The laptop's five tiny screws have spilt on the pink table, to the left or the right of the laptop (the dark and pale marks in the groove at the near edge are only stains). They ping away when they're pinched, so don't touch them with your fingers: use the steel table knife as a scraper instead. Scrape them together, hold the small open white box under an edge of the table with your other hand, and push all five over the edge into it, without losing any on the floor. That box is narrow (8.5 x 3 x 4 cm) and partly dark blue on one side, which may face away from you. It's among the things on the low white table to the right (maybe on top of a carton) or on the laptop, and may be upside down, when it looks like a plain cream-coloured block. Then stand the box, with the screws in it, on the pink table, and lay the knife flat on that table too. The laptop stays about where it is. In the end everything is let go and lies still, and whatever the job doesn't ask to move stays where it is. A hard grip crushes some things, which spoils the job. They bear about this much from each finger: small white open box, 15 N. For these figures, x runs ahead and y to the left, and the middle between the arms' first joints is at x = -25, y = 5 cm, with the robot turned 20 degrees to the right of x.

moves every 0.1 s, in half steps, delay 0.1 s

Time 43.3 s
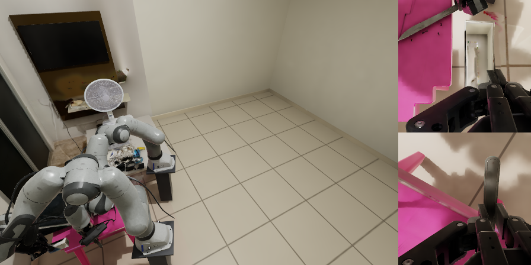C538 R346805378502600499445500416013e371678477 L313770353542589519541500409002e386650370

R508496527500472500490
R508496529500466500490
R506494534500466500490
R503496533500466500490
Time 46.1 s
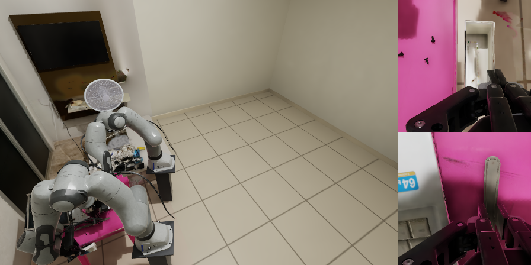C538 R339807408503600502538500407013e365667494 L330815366542589518541499409002e372659370

R498504497 L497502502
R498502497
hold
hold
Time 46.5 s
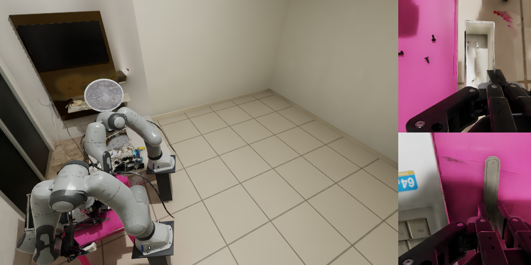C538 R339807408503600502538500408013e365668494 L330815366542589518541500409002e371660370

hold
hold
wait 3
R504500495 L498500501
R505500491 L498500504
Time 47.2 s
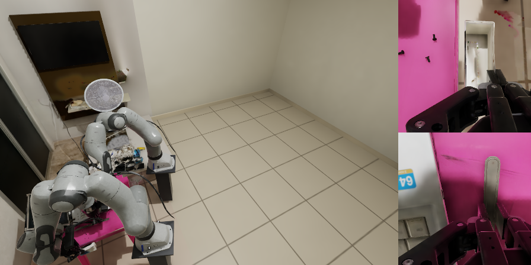C538 R339808407503600501538500407013e365668493 L329815366542589519541500409002e371660370

R509500485 L498500507500502500498
R507500487 L498500507
R509500485502498499490 L496500505
R509500483 L498500504
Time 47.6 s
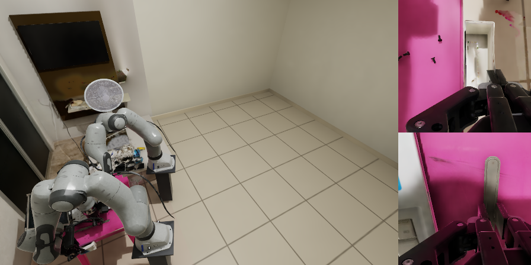C538 R341808404503600501539500408013e365669491 L329815367542589518540500408002e371660370

R511500481502496499490
R512500480
R512500483500496500490
R511500481
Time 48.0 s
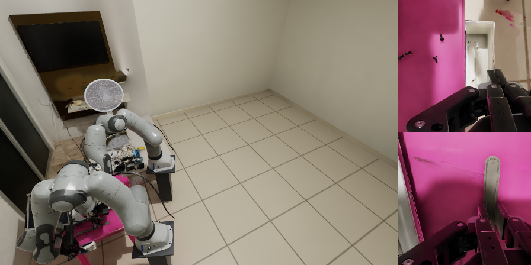C538 R343808400503600501541500409013e365671489 L329815368542589518540500409002e371660370

R511500481
R511500481502498499490
R511500481
R511500481502496499490
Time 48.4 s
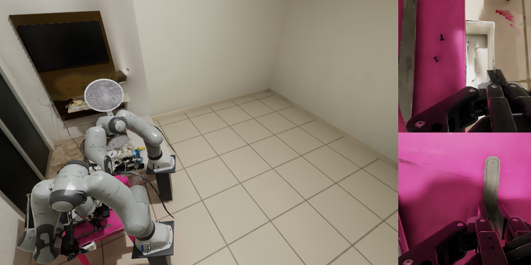C538 R345808396503600502542500409013e366672487 L329815368542589518541500409002e371660370

R512500480
R512500480500496500490
R511498481
R509498483502496499490
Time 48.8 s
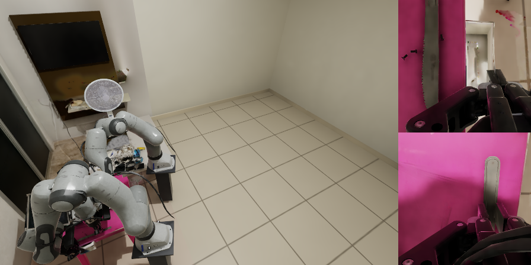C538 R348808392503600501544500410013e366674485 L329815368542589518541500409002e371660370

R509500483
R512500480
R514500479500498500490
R514498482
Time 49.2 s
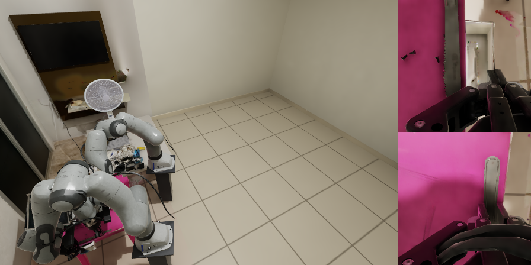C538 R350808388503600502546500411013e367675483 L329815368542589518540500409002e371660370

R506498488
R501498494
R496498505
R494496512
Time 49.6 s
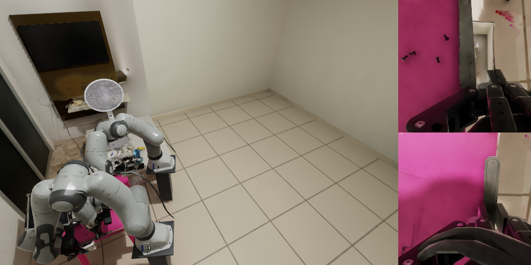C538 R351808386503600502546501411013e367676482 L329815368542589518540500409002e371660370

R492494519
R491492517
R494492515498498501490
R495492514
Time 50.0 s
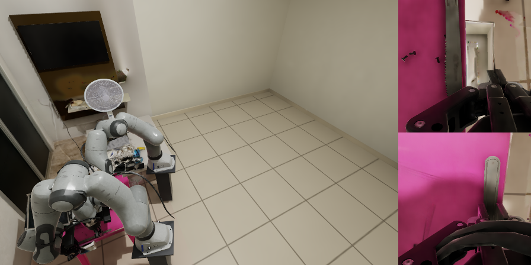C538 R349807389502600502546501411013e367674483 L329815368542589518540500409002e371660370

R495492516
R492494516
R496496511
R499496506
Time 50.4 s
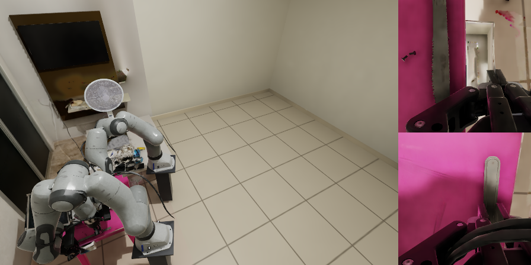C538 R347806392502600502547501411013e367673485 L329815368542589518540500409002e371660370

R502496503
R502496503
R502496503
hold
hold
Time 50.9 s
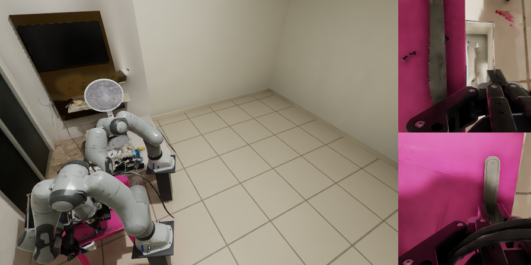C538 R347806392502600502547501412013e367672485 L329815368542589518540500409002e371660370

hold
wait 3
R489500519498504501490
R478498540498506501490
R470498553500508503490
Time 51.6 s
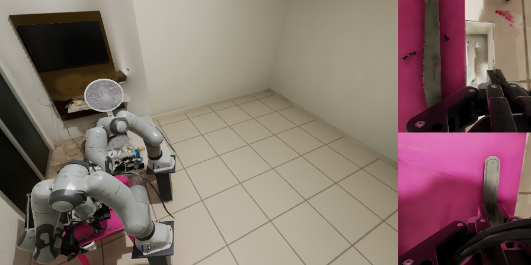C538 R345806396502600501544500410013e367671487 L329815368542589518540500409002e371660370

R474498545500508503490
R482500532498506501490
R484500528498504501490
R484500525
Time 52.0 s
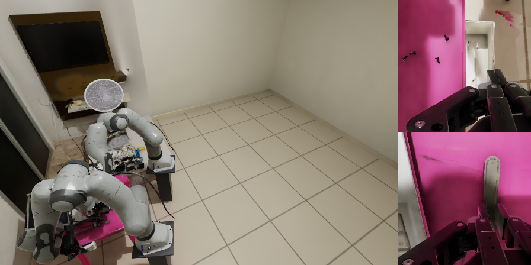C538 R340806405501600501540500408013e368667491 L329815368542589518540500409002e371660370

R489500519500504503490
R494502512
R498508507
R498512501
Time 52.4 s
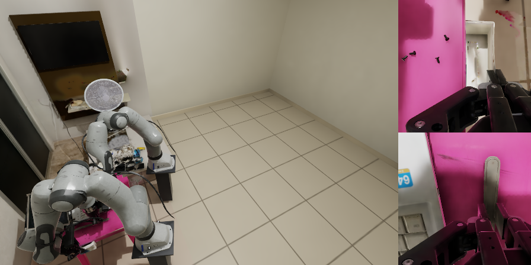C538 R339806407500600501539501408013e368666493 L329815368542589518540500409002e371660370

R497512500
R496512498
R496510498
R498510497
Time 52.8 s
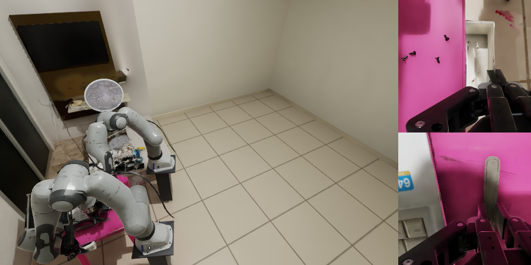C538 R339808407500600500539500408013e367667492 L329815368542589518540500409002e371660370

R498510497
R498510497
R498508497
R499506498
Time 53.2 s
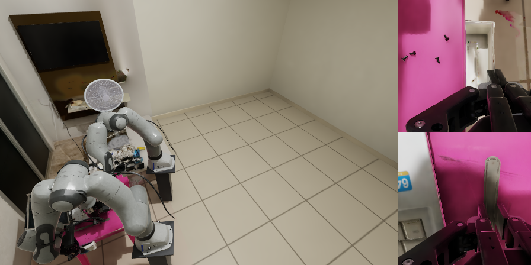C538 R339808407500600501539501408013e367667492 L329815368542589518540500409002e371660370

R499506498
R499506498
R499504498
R500504500
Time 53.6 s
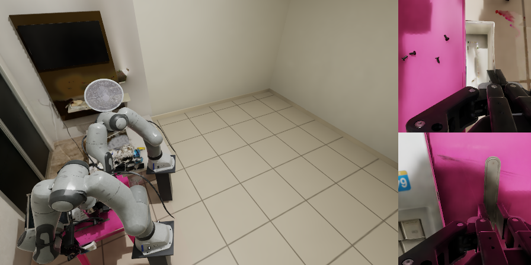C538 R339808407499600500539501408013e367667492 L329815368542589518540500409002e371660370

R500504500
R500504500
R500504500
R501504502
R501504502
R501504502
R501504502
R501500502
R501496502
R503496498
R505496494500500497490
R509496485
R512496483502498496490
R515496481
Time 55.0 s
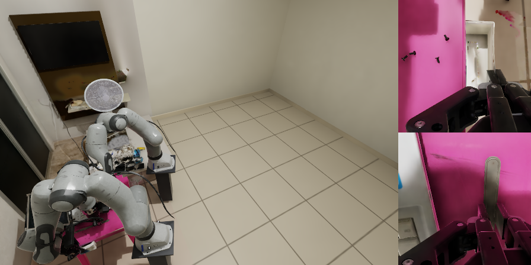C538 R340808404500600500539500408013e367668491 L329815368542589518540500409002e371660370

R515496481502498496490
R514496479500498497490
R512496480502496499490
R515496481
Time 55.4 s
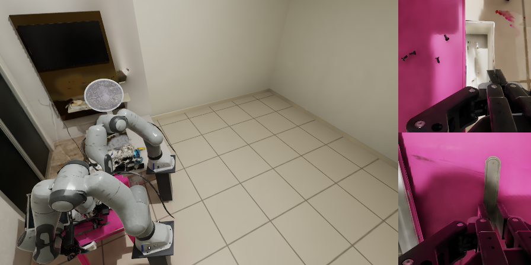C538 R342808400501600501541500409013e367670488 L329815368542589518540500409002e371660370

R515496481502496499490
R512498480
R511498481
R512496480502498499490
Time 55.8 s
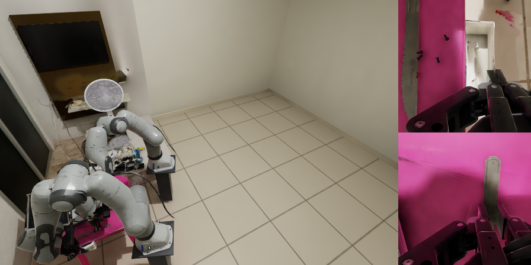C538 R345808396501600501543500409013e367672486 L329815368542589518540500409002e371660370

R515496481
R514498479502496499490
R512498480
R512498480500496497490
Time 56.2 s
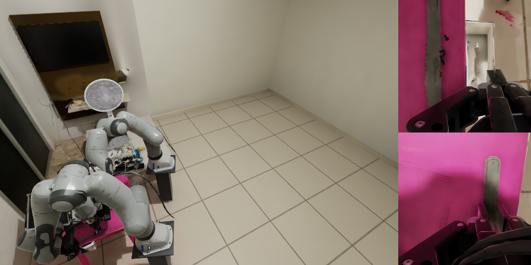C538 R347808392502600501544501410013e368673484 L329815368542589518540500409002e371660370

R500500500500500500490
R500500500500500500490
R497500510
R501500507
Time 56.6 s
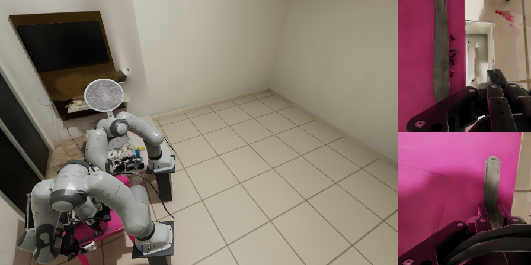C538 R347808391501600501545500411013e368673484 L329815368542589518540500409002e371660370

R501500507
R501500507
R501500504
R501500504
R501500504
R501498504
R501496504503500498490
R504496499
R507496492
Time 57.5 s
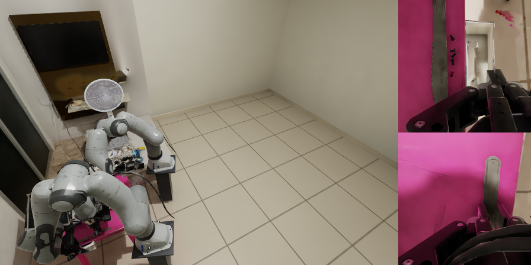C538 R347808392502600502545501411013e368674483 L329815368542589518540500409002e371660370

R509496485499498498490
R509496485
R507496487
R509496485500498497490
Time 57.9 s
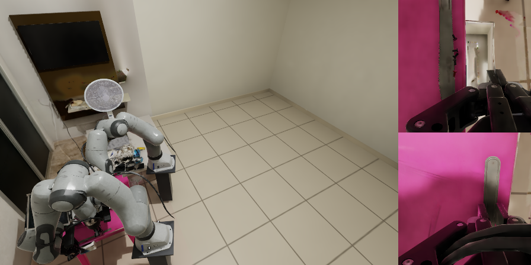C538 R348808390502600502546501411013e368674483 L329815368542589518540500409002e371660370

R511496484
R509496485
R507496489
R505496491
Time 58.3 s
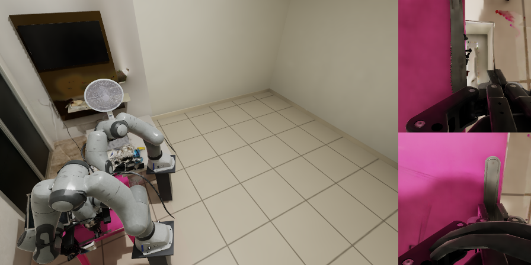C538 R349808388503600502546500411013e368675482 L329815368542589518540500409002e371660370

R500494500
R498494507
R494490515
R492490516
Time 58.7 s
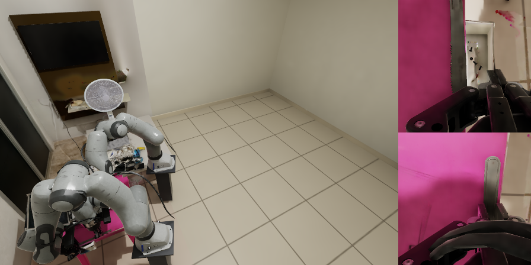C538 R349808389503600502546501411013e368675482 L329815368542589518540500409002e371660370

R494488512
R496488508
R497488510
R496488511
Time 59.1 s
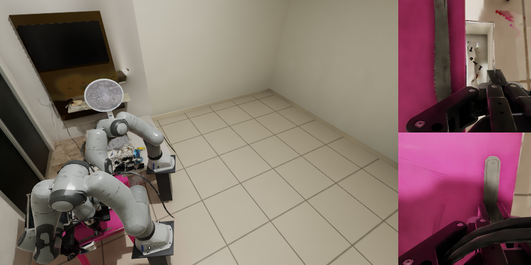C538 R347807392503600502546501411013e368673484 L329815368542589518540500409002e371660370

R496488508
R501490502
R503492498
R503492498
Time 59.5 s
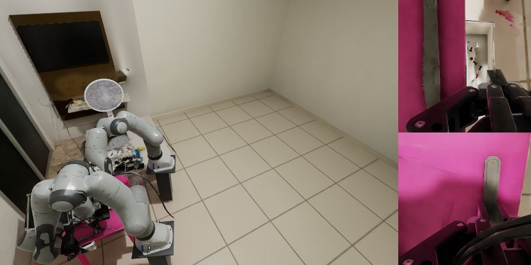C538 R346807393503600502546501411013e368672485 L329815368542589518540500409002e371660370

R502492496
R502492496
R502494499
hold
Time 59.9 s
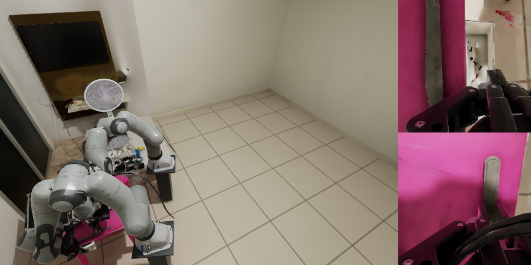C538 R347806393503600502546500411013e368671486 L329815368542589518540500409002e371659370

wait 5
R504498525500500503490 L502480493
R509496551 L506460485
R512496564 L507434487
R511496560497500502490 L513424490
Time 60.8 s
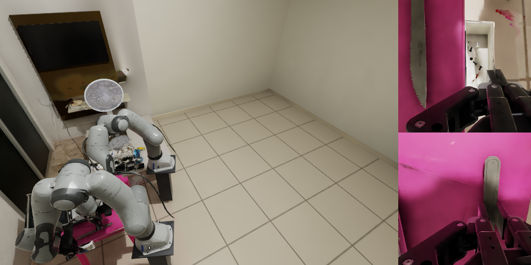C538 R348805403502600502546501411013e370667489 L328806367541589519541501409002e376656371

R508498539 L511444491
R508498539497500502490 L501458512
R509500544 L493464531
R507508532 L487474548
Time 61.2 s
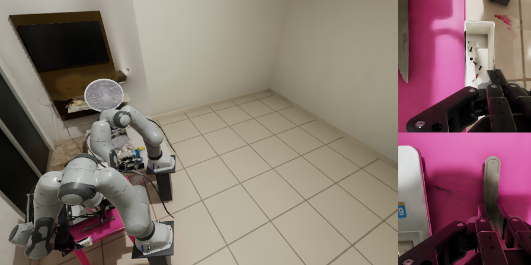C538 R350805412501600501546501411013e372663493 L326797372541589518540501408002e382652373

R503512510 L489486541
R497512492 L494502528
R498510494 L494504515
R498508497 L496508508
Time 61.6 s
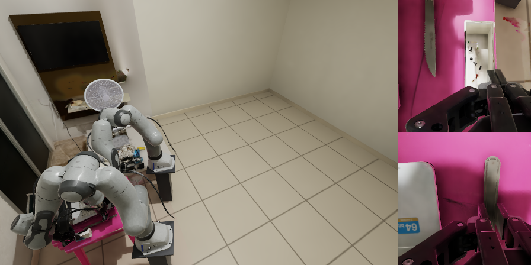C538 R350807412501600501546500411013e373662494 L323796379541589519540501409002e381652375

R498508497 L501514504
R498510497 L500516503
R498508497 L501512502
R499504496 L502510496
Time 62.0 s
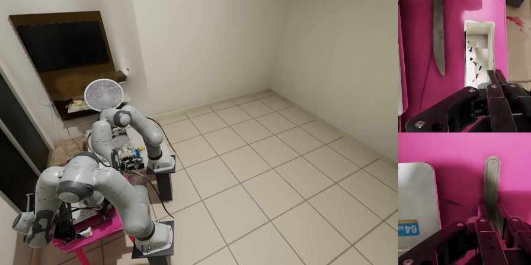C538 R350808412501600501546500411013e372662494 L322799382541589519540501409002e379653376

R499502496 L507514492
R498502497 L505510491
L505510491
L505510491
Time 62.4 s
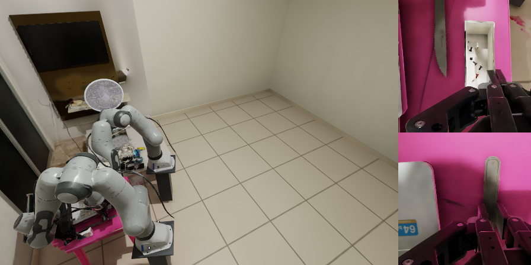C538 R350808412501600501546500411013e372663493 L322801382541589519541500409002e378654376

L505510491
L507508492
L507508492
L507508492
L507508492
L507508492
L507508492
L507508492
L507508492
L507508492
L507508492
L507508492
L507508492
R500500500501500502514 L502504496499502498515
R500500500501500502511 L500500500499502498515
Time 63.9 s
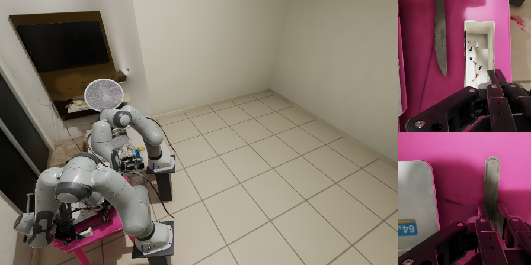C538 R350808412500600501546500411013e372663493 L322801382541589519540501409004e378654376

R500500500500500500511 L500500500499500498513
L504498495
R500498500 L507498489
R502496499 L507498489
